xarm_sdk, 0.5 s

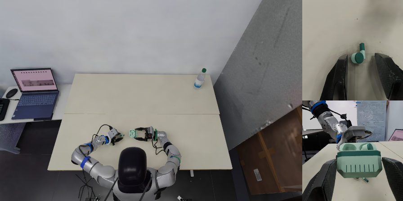R 288 20 97, 0 99 16, 100 0 -1, 53. L 303 134 14, 42 -69 -59, -85 -52 1, 32. Camera -101 -49 1150, 52 -3 -85, -2 -100 2
right.set_servo_cartesian([288.2, 20.0, 96.7, -5.1, -80.5, -85.0])
right.set_gripper_position(556)
left.set_servo_cartesian([303.0, 133.9, 14.1, 178.7, -53.9, -57.4])
left.set_gripper_position(336)

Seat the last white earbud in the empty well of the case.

right.set_servo_cartesian([288.3, 19.9, 96.8, -4.4, -80.5, -85.7])
right.set_gripper_position(130)
left.set_servo_cartesian([304.3, 133.6, 12.1, 179.0, -53.7, -57.4])
left.set_gripper_position(0)
